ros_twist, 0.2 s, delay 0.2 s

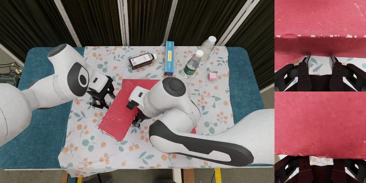R 394 -11 116, -7 31 -95, 89 -42 -20, 40. L 462 119 131, -19 -39 -90, -90 43 0, 41. Camera 222 -9 852, 38 0 -93, 4 -100 1

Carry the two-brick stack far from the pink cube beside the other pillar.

right_twist: {linear: {x: -0.044, y: -0.083, z: -0.023}, angular: {x: -0.01, y: 0.01, z: 0.65}}
right_gripper: {position: 0.040}
left_twist: {linear: {x: -0.108, y: -0.079, z: -0.005}, angular: {x: -0.02, y: 0.02, z: 0.64}}
left_gripper: {position: 0.041}
